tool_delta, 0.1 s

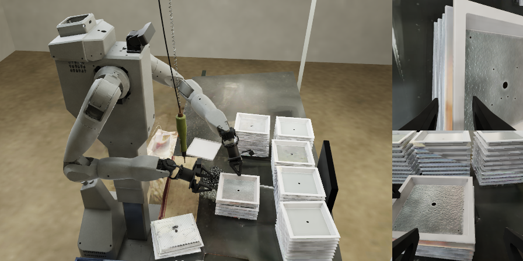R 65 1140 1238, 94 34 -8, -9 1 -100, 89. L 220 1218 1395, 27 84 -47, -14 -45 -88, 36. Camera 1349, 0 56 83, 100 0 0

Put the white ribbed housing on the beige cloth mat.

R502500500 L500500504500500500491
